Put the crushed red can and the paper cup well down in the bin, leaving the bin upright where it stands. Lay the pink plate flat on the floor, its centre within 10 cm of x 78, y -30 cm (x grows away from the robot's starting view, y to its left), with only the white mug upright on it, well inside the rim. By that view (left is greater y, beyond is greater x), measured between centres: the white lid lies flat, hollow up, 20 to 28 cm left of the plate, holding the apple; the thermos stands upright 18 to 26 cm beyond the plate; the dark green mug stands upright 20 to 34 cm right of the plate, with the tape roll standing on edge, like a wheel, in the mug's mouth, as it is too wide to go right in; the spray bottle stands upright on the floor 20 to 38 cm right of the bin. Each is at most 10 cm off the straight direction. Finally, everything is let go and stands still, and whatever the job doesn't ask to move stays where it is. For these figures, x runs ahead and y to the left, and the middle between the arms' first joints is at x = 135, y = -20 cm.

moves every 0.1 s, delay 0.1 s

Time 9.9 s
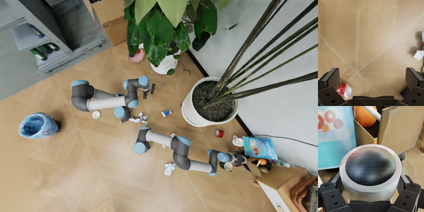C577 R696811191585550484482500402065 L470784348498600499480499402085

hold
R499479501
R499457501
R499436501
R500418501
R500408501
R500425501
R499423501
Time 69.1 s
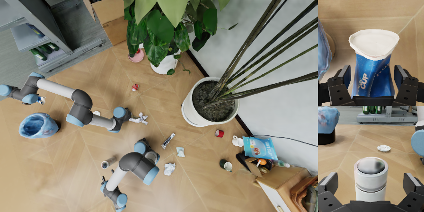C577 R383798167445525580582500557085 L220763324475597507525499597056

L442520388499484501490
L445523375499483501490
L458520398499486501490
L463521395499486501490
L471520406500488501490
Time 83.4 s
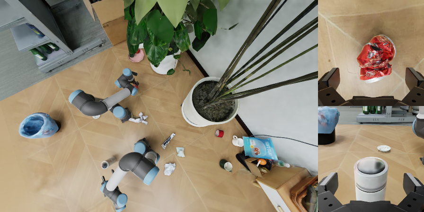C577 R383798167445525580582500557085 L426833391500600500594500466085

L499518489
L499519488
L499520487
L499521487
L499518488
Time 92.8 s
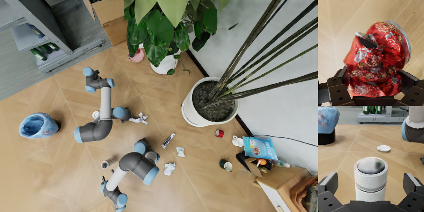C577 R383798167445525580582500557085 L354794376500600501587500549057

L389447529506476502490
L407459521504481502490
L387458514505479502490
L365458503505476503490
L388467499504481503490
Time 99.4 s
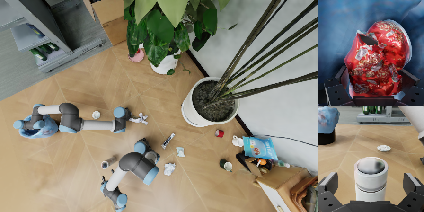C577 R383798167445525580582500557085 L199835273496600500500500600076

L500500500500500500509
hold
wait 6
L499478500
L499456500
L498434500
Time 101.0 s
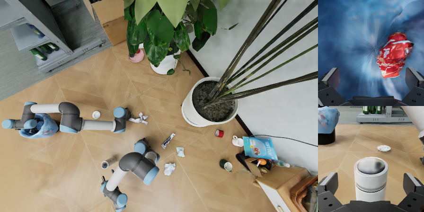C577 R383798167445525580582500557085 L199812273495600500500500600085

L501414500500500506500
L501430500500500505500
L501426500500500504500
L501423500500500503500
L501437500
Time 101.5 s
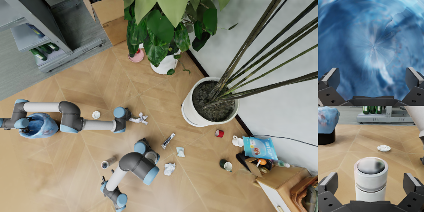C577 R383798167445525580582500557085 L199794273491600500500500600085

L501453500
L501471500
L501485500
L500493500
hold
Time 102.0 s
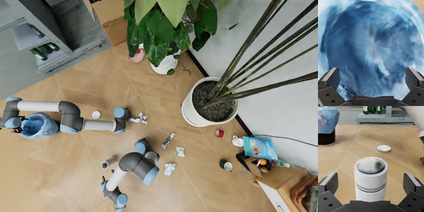C577 R383798167445525580582500557085 L199779273490599500500500600085

hold
L499503500
L499504500
L500504500
L500503500
L500503500
L500503500
L500503500
L500503500
L500503500
L500502500
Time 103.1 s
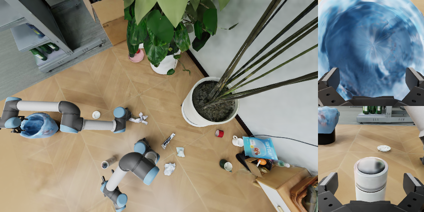C577 R383798167445525580582500557085 L199779273490599500500500600085

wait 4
L500498500
L500498500
hold
hold
L500498503
L500497514499502501500
L501495530499504503500
L502493551499507504500
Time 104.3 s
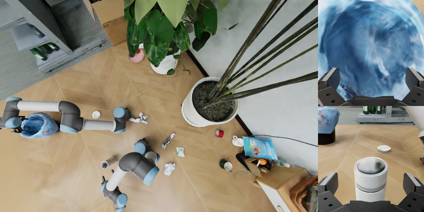C577 R383798167445525580582500557085 L199780274489599500501500600085

L506492572500510506500
L511491593500513507500
L519491610501515509500
L529492625501517510500
L526494600501514508500
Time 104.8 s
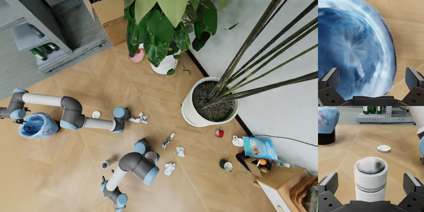C577 R383798167445525580582500557085 L202777299483598502514500599085

L536496606501515509500
L548498612502517510500
L564500624503520511500
L555501600502516509500
L567504602503518510500
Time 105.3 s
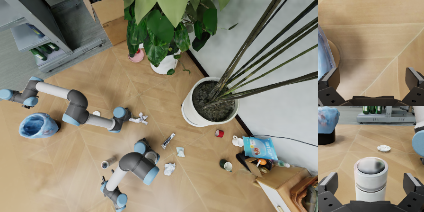C577 R383798167445525580582500557085 L215776334474596508531500595085

L579507602504519510500
L566507579503515508500
L580510582504517509500
L591514580505519509500
L606518581506521510500
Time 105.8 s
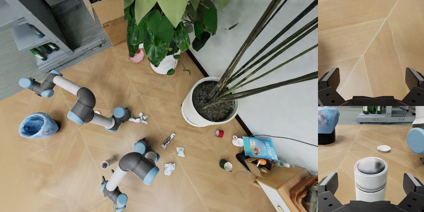C577 R383798167445525580582500557085 L237778360467593517547501588085

L587516562505517508500
L593519557506517508500
L596522549506518508500
L603525544507518508500
L605528537508519508500
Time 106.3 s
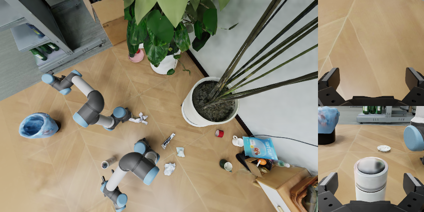C577 R383798167445525580582500557085 L266784379463588529563501577085

L601529529508518507500
L591528520507516506500
L578525513506514505500
L563521508505511504500
L546516505504508503500
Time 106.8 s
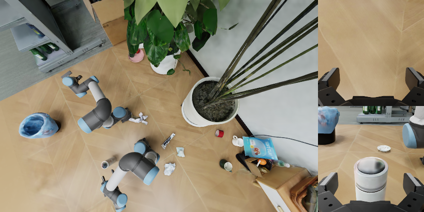C577 R383798167445525580582500557085 L293791386464583542576500565085

L529511503502505502500
L517507501501503501500
L509504501
L504503500
L502502500
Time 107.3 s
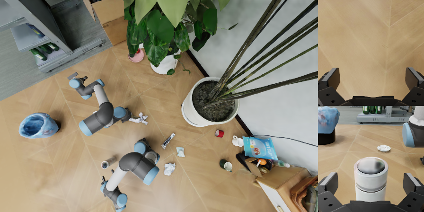C577 R383798167445525580582500557085 L300794387464582545579500562085

L501502500
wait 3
L502501505501501500500
L504501519502503501500
L508502540503506503500
L515505566505510505500
L526507593508515506500
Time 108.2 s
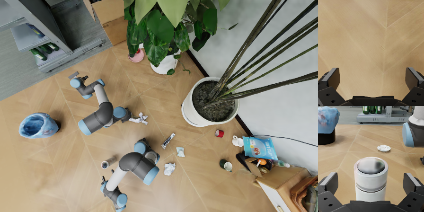C577 R383798167445525580582500557085 L302795392465580548581500559085

L540509616511519507500
L535507596509516506500
L549510608511518506500
L567514618513520507500
L557512596511516505500
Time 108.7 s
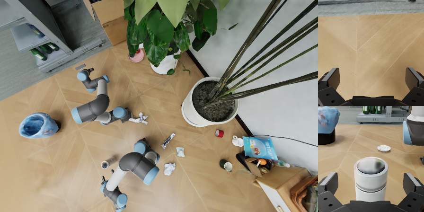C577 R383798167445525580582500557085 L313798423470573562590501544085

L577516607513519506500
L598521612515522505500
L582517589512518504500
L603522593514520504500
L578517566510515502500
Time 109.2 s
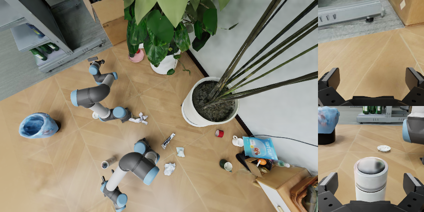C577 R383798167445525580582500557085 L338803454480562576597501525085

L599522569512517502500
L618527569514520501500
L598522554511516501500
L612526551513518500500
L617528543513518500500
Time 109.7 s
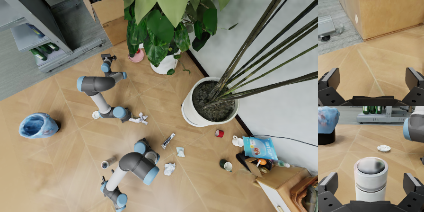C577 R383798167445525580582500557085 L368810473494551586600501507085

L594522531510514500500
L597524526510514499500
L591523519510513499500
L584521514509512499500
L568517509507510499500
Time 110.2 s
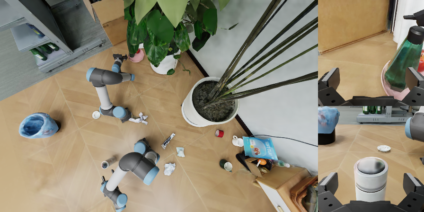C577 R383798167445525580582500557085 L398817481508541591600500491085

L546512506505507499500
L527508504503504499500
L514504503
L507502502
L503501502
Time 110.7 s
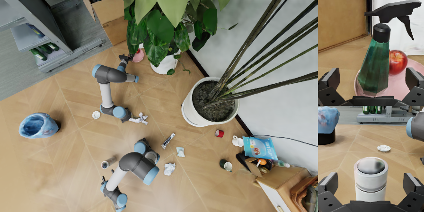C577 R383798167445525580582500557085 L409820482514538592599500485085

L502501502
L501501502
L501501502
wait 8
L501503504
L502506509
L504509514
